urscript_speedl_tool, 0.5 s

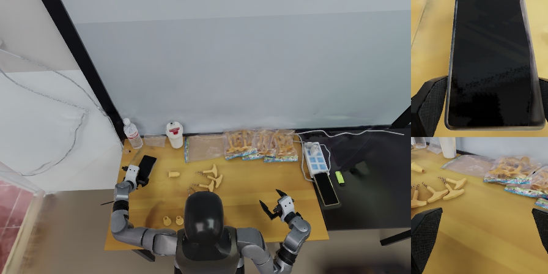R 242 966 358, -50 26 83, 85 -2 52, 82. L -345 1079 508, 19 70 68, 96 2 -29, 76. Camera 1152, -2 82 57, 100 2 0

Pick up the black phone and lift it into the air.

speedl(in_tool([0.014, -0.016, 0.044, 0.22, -0.03, -0.15]), a=5) # right
rq_move(0) # right
speedl(in_tool([0.015, 0.051, -0.003, -0.15, 0.01, 0.22]), a=5) # left
rq_move(69) # left
